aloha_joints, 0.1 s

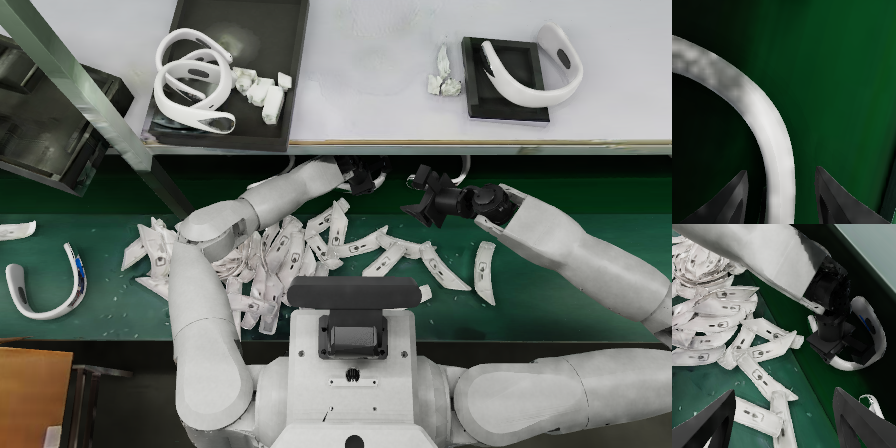R joints -84 -81 90 135 -76 -36 11, 442 -145 391, 37 67 -64, 89 -46 3, 60. L joints 61 21 -90 -67 37 41 33, 640 -71 30, 8 -39 -92, -97 -24 2, 41. Camera 16 15 1386, 34 1 -94, 0 -100 -1
[1.066, 0.370, -1.565, -1.173, 0.639, 0.718, 0.581, 0.45, -1.470, -1.416, 1.570, 2.349, -1.324, -0.629, 0.199, 0.67]

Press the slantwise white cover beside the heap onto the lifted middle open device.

[1.091, 0.435, -1.550, -1.275, 0.649, 0.768, 0.588, 0.49, -1.470, -1.416, 1.570, 2.349, -1.324, -0.629, 0.199, 0.68]
